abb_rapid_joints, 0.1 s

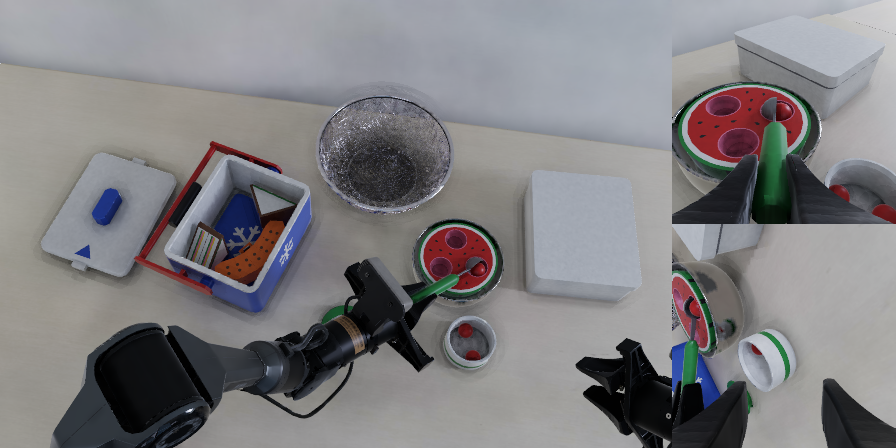R joints -26 88 -33 64 57 -33, 277 -291 112, 46 57 -68, -56 -41 -72, 40. L joints -43 117 -51 -1 -43 2, 358 -65 103, 66 -67 -34, -71 -70 0, 16. Camera 8 -3 963, 45 7 -89, 16 -99 0
T_ROB_R: MoveAbsJ [-25.6,88.4,-33.2,64.4,56.6,-32.5], vmax, fine, tool0;
T_ROB_R: g_MoveTo 40.0;
T_ROB_L: MoveAbsJ [-43.0,117.4,-51.2,-0.6,-43.5,1.6], vmax, fine, tool0;
T_ROB_L: g_MoveTo 15.9;

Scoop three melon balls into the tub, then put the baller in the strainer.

T_ROB_R: g_MoveTo 40.2;
T_ROB_L: MoveAbsJ [-42.1,117.7,-50.9,2.3,-44.3,-29.5], vmax, fine, tool0;
T_ROB_L: g_MoveTo 0.6;
